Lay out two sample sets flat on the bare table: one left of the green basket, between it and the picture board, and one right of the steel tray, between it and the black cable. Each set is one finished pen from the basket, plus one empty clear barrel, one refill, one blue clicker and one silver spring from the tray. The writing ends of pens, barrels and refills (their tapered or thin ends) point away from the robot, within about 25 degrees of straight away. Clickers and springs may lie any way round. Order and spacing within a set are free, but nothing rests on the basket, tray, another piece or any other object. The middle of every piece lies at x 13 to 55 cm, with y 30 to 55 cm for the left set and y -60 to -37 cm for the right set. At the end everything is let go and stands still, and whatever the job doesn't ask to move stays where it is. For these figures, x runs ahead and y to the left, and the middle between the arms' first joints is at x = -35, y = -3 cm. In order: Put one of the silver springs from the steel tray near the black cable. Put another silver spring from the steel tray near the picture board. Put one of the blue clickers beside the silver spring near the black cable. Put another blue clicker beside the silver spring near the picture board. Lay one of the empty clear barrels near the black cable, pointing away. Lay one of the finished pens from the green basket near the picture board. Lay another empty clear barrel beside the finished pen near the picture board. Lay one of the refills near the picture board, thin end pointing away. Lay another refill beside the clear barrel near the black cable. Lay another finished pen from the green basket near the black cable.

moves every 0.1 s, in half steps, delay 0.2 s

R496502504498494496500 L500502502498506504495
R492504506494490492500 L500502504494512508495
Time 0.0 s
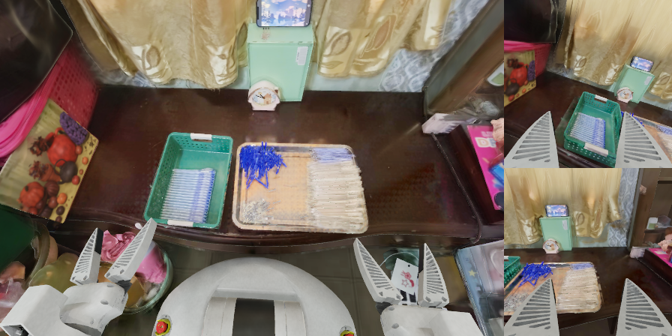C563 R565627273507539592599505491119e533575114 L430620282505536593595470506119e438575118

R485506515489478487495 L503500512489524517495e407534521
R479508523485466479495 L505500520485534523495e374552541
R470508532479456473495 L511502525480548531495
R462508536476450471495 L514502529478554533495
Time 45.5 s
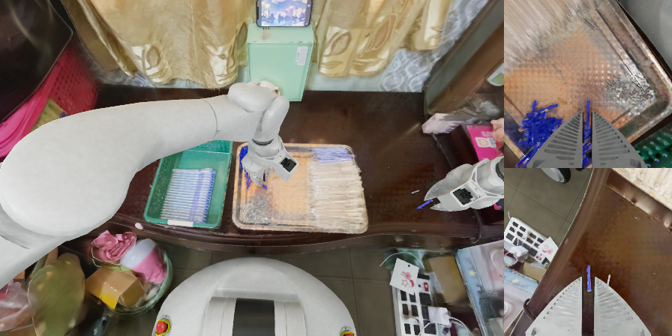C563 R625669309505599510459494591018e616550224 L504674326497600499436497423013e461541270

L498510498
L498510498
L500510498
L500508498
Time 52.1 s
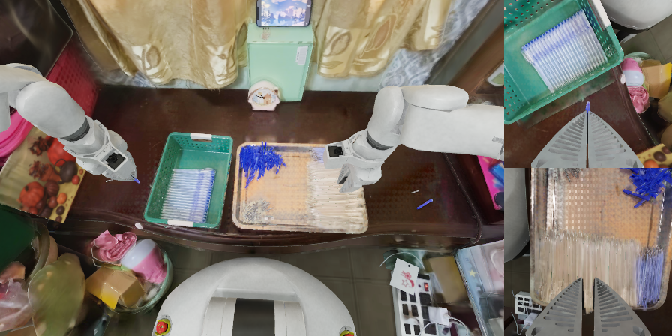C563 R561664320502600499503501600018e596548251 L409654321493600507444502417000e397511256

R494500500 L385578482498496500500
R496500500 L403574483500496500500
L419566486
L445554487
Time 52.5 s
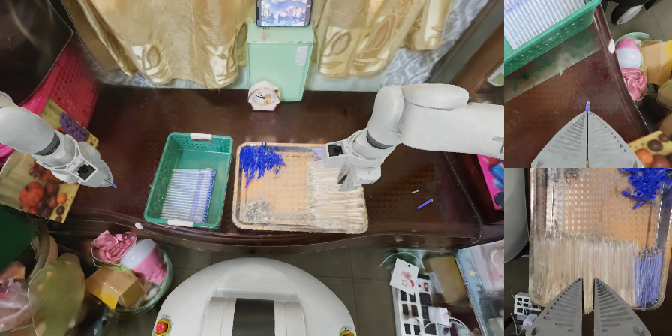C563 R560664320502600499503501600018e596548251 L387666322493599509446504416000e390522254

L467544488
L489530491e496526502
L498520492e494516498
L495514486
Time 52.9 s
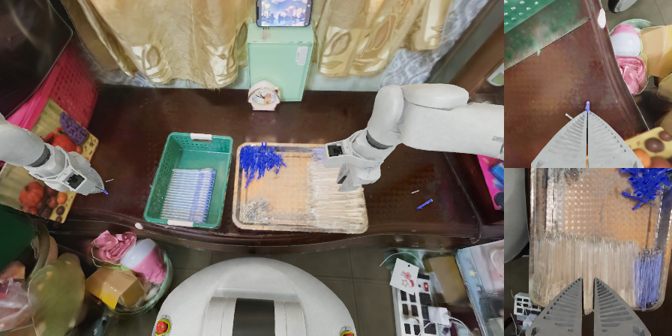C563 R560664320501600499502501600018e596548251 L378674322493599510447505415000e390530256

L497508490
L500504494498500500514
L500504494500500500513
L502504496500500500508
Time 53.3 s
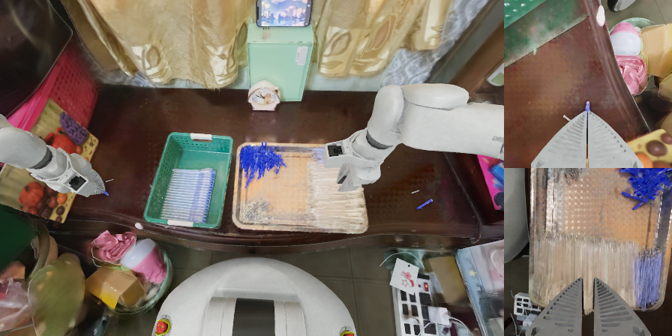C563 R560664320501600499502501600018e596548251 L377676321493599510447504415000e389532256

hold
hold
hold
L500486498
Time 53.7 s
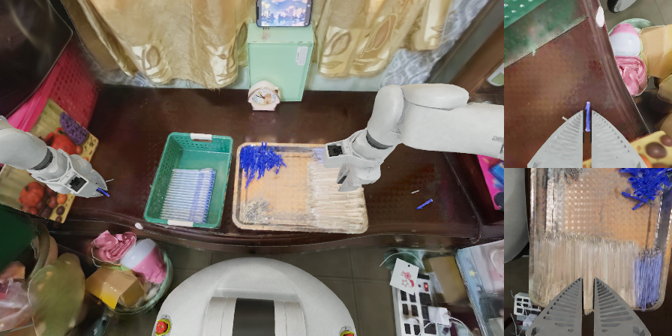C563 R560664320501600499502501600018e596548251 L377676320493599509447504415011e389532256

L500472498
L500460502
L498458504
L500474504
L502490502
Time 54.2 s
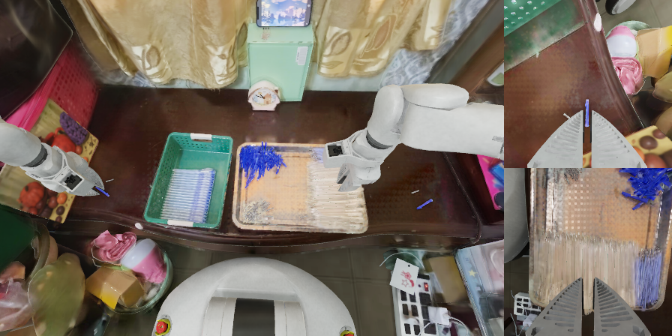C563 R560664320501600499502501600018e596548251 L377671320493599509447504415011e388528254

hold
hold
hold
hold
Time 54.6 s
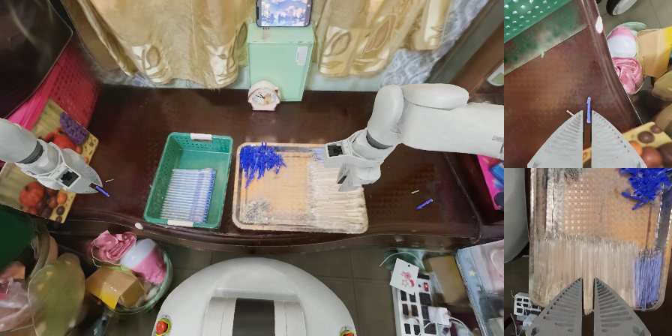C563 R560664320501600499502501600018e596548251 L378669320493599509447504415011e387527253

hold
R502514498
R504528494
R505532490
R506528492
R504520496
R502516496
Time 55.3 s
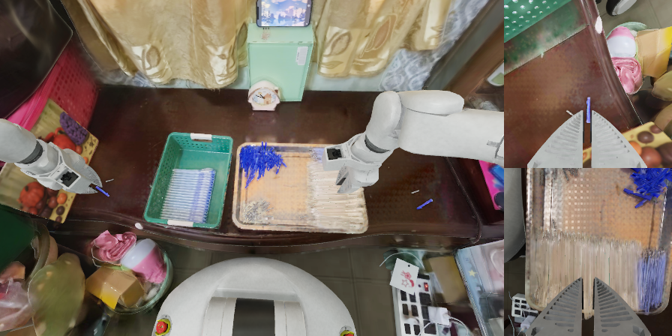C563 R560668320501600500502500600018e596550251 L377669320493599509447504415011e387527253

R502512496
R502510496
R502508496498500498495
R502506498498500498495
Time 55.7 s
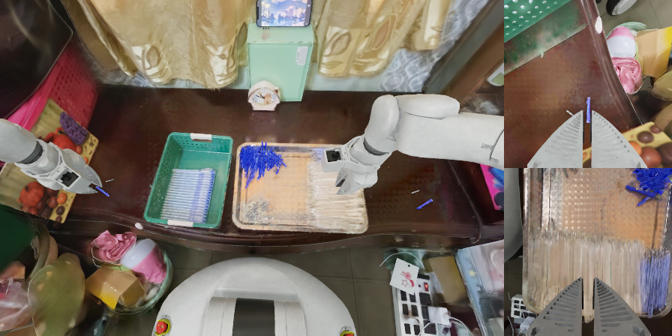C563 R560670320501600500503500600018e596551251 L377669320493599509447504415011e387527253

R502506496500500498495
R502504496500500500495
R504504496500500500495
R504504500500500500495
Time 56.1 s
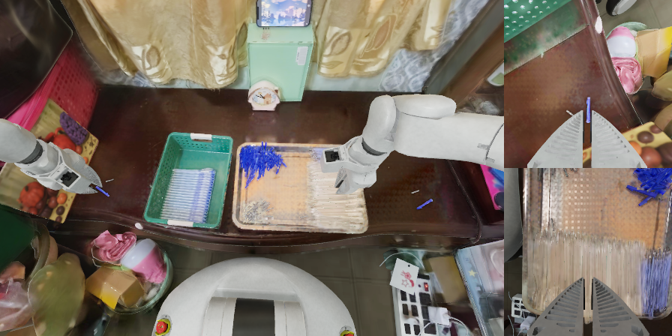C563 R560670320502600499502501600010e595551251 L377669320493599509447504415011e387527253

R504504500500500498495
R504502500500500498495
R504496500500500498508
R504490500
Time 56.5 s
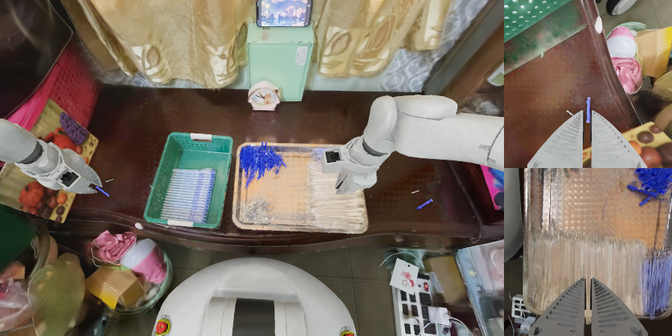C563 R560670319501600499502501600008e596551251 L377669320493599509447504415011e387527253

R504468500
R504448502
R504462504
R506484504
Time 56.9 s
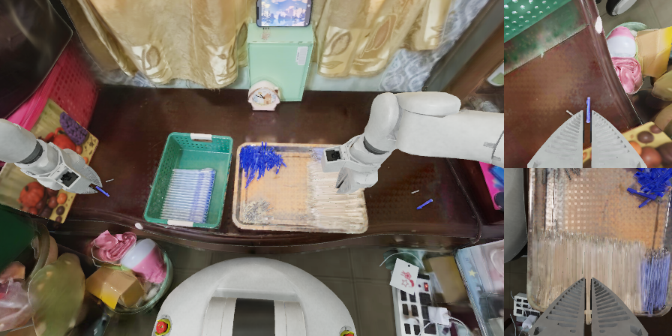C563 R560666319502600499502501600008e596549251 L377669320493599509447504415011e387527253

R506496500
R504498498
R504498498
R504498500
hold
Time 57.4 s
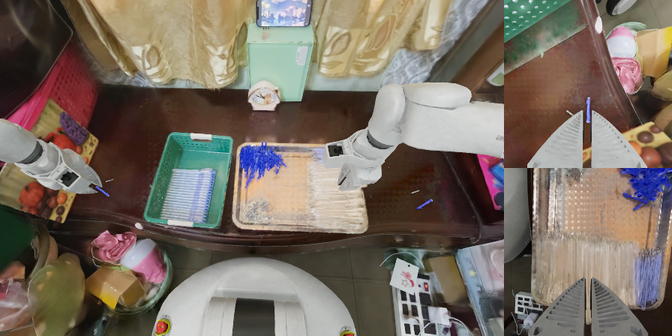C563 R560663319502600499502501600008e597547250 L377669320493599509447504415011e387527253

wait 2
R506496502500504500500 L506492504
R510492501500508500500 L514486505500498500500
R522488499502522502500 L541472516500492500534
R532488498502534504500 L565460524500486500534
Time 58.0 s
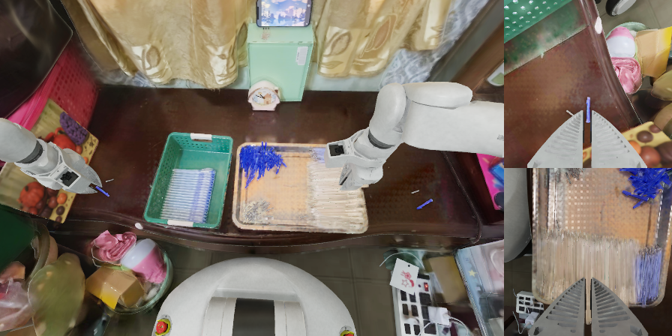C563 R561663319503600499504501600008e597547250 L378668320492599509447504415011e387526253

R550492499502550504500 L592450539502482500518
R562496497504560504500 L606448542500478500500
R574502492502564504500 L615450544500478500500
R575506488500566504500 L614454542500478502500
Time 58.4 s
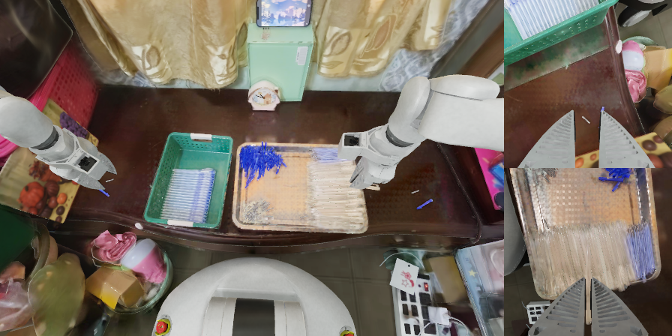C563 R568660320501600500525500597008e600547248 L389662324491599508456503410043e389522253

R578512490502568504500 L616462540500478502500
R577518486502566504500 L616472540498476502500
R579530482500566504500 L618488538498476502500
R579538482500566504500 L618498540498476502500
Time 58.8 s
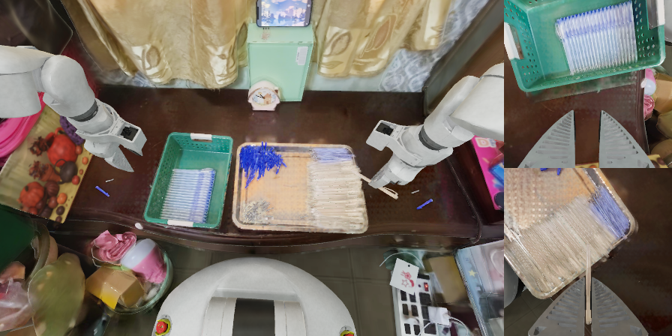C563 R584660320498600504570498571008e604551243 L415651335490599506474504404043e402517261

R579550480498566502500 L612516534498478502500
R579556478498566502500 L604530530498480502500
R567556478498556502500e501526490 L579556518498484502500
R557556479498546502500e502516492 L561574513498490502500
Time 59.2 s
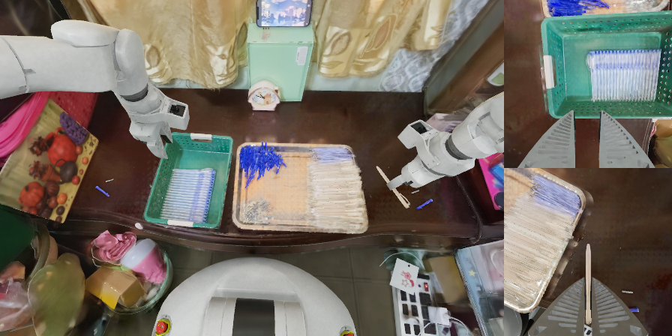C563 R597664319498600507593499537008e606558240 L435649343489599505489503401043e418519269

R536534504504530502500 L534580502
R518528505502516502500 L520578495
R506524498500508500500 L512556495
R496516502 L510534495
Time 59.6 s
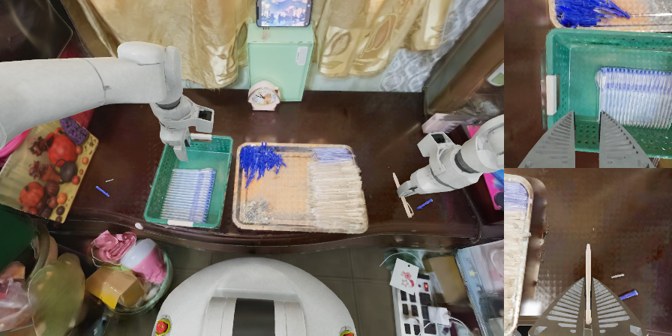C563 R608674316499600508600501504008e605562238 L446662347486599503497503400043e433531273

R494508502 L508516500
R494504502 L508506500
R494504502500500502514 L508502502
R494504502500500502511 L508502502
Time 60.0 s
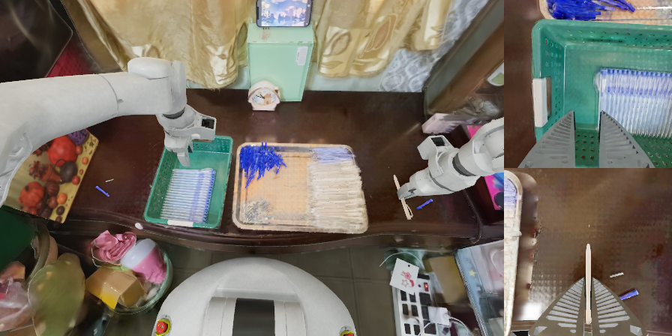C563 R609676316500600507600500502008e605564238 L446668346486599502497502400043e435536274

R498502502502500500506 L508502502
L508502500
L506502500
L504500500
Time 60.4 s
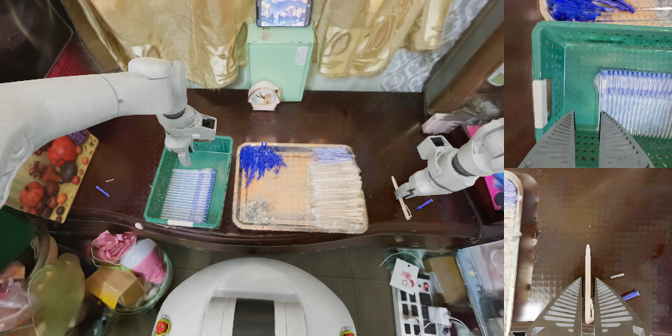C563 R609676316499600508600500502018e605564238 L447668346487599502497502400043e435536274

R496486502
R498470502
R502460500e508466502
R502456502e510462501
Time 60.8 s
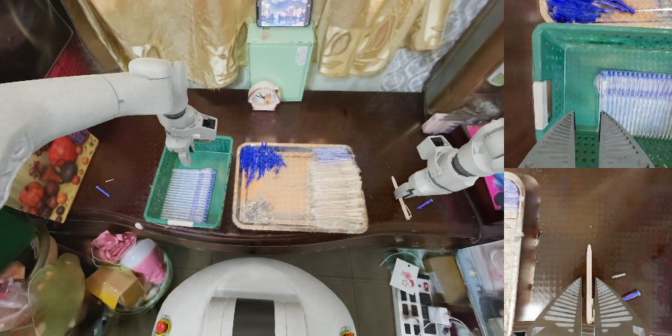C563 R608675316499600508600501502018e605563238 L447668346487599503497502400043e435536274

R503462516
R503480510
R504496498
R504498496
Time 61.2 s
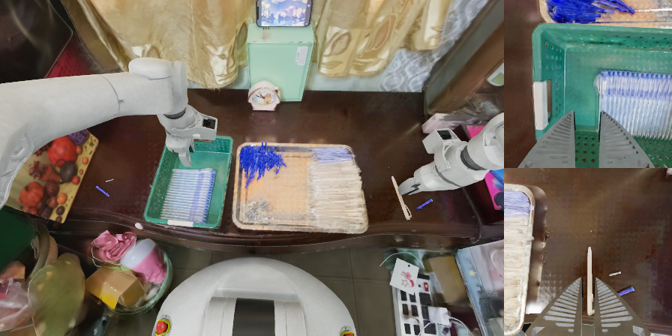C563 R608669317499600508600501502018e607559238 L447668346487599503497502400043e435536274

R502498496
R502498496
hold
hold
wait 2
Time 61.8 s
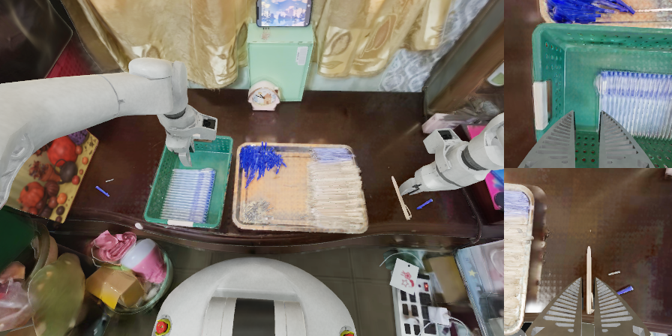C563 R608669316499600508600501502018e607558237 L447668346487599503497502400043e435536274

L500510496
L500518494
L500522492
L498516494
L498512496
L498512500
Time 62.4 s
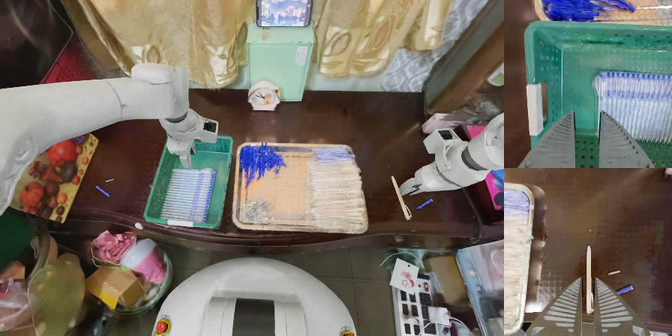C563 R608669316499600508600501502018e607558237 L448671345487599503496502400043e435538274

L498512500
L500512500
L500510500
L500510500
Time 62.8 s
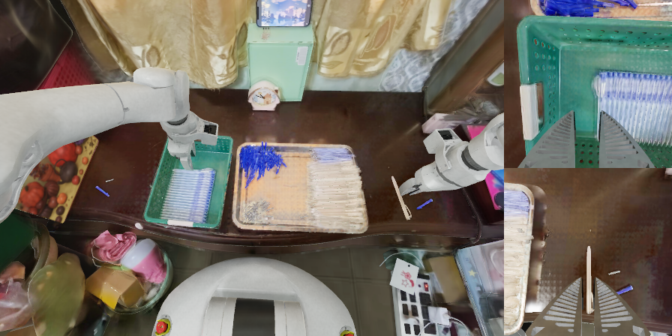C563 R608669316499600508600501502018e607558237 L447673345487599502497502400043e435539274

L498508500
L498506500
hold
hold
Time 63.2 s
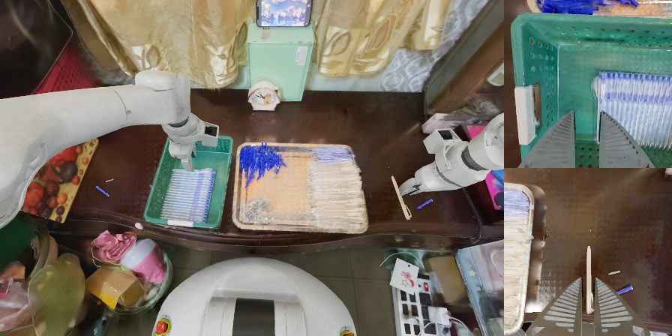C563 R608669316499600508600501502018e607558237 L448675345487599502497502400043e436540274

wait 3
L498500502500500500494
L498500500500500500494
L500500500500500500488
L500500500500500500488
L498500500500500500488
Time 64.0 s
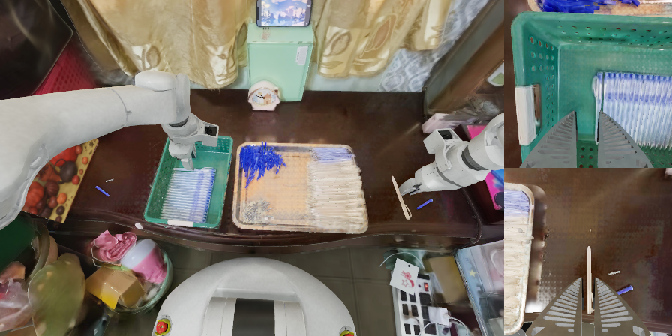C563 R608669316499600508600501502018e607558237 L447675345487599503497502400038e436541274

L498500500500500500490
L498500500500500500494
hold
hold
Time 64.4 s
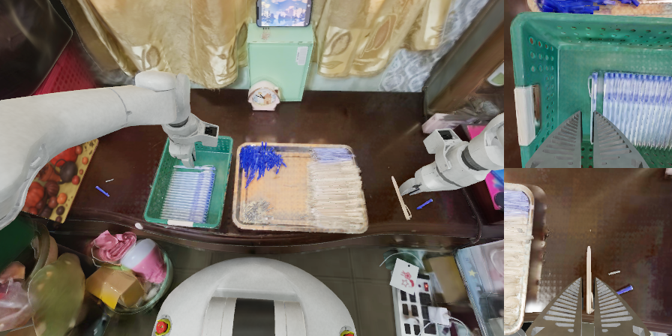C563 R608669316499600508600501502018e607558237 L448675345487599503497502400018e436541274

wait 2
L500494498
L500490496
L498488494
L496492492
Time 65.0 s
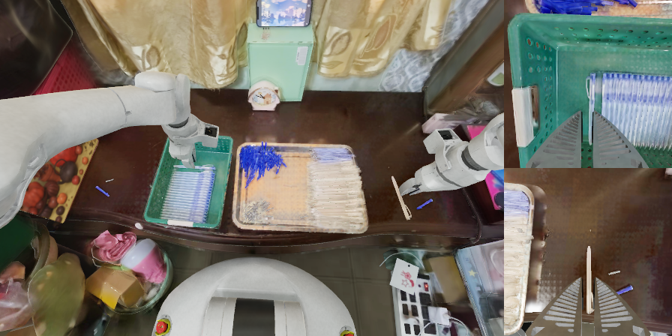C563 R608669316499600508600501502018e607558237 L448675345488599502496502400017e435540274

L495494490
L495496490
L496496492
L496496496
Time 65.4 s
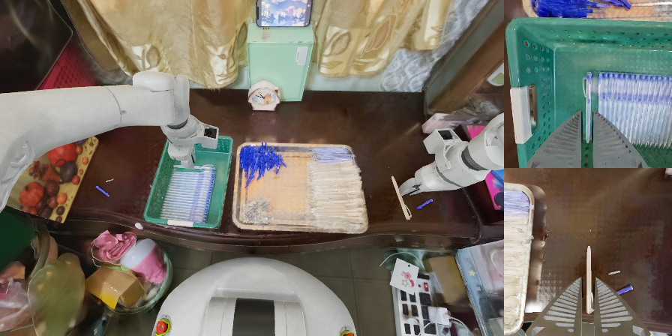C563 R608669316499600508600501502018e607558237 L448674343487599503496502400017e433538274

L498496498
hold
hold
hold
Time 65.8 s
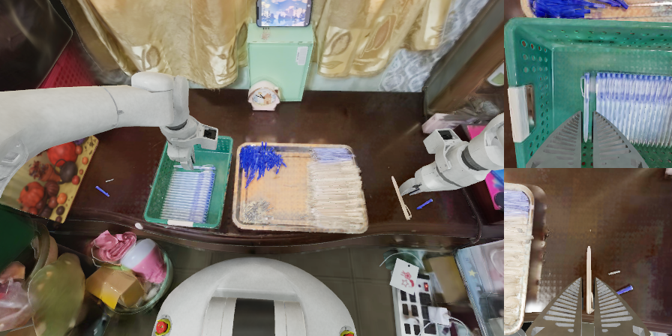C563 R608669316499600508600501502018e607558237 L448673342487599503496502400017e432537274

hold
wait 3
L498502504
L498502508
L502510504
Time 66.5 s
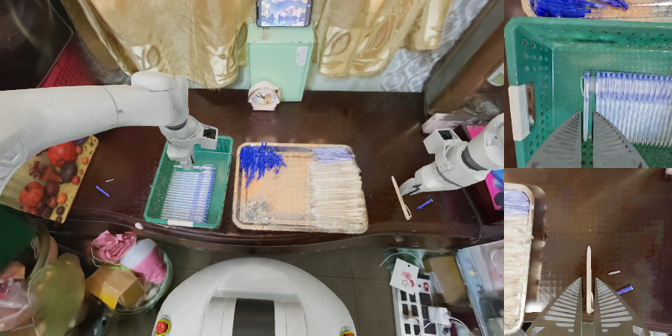C563 R608669316499600508600501502018e607558237 L447673342487599503497502400017e432537274

L504514500
L504516498
L504512500
L504510502
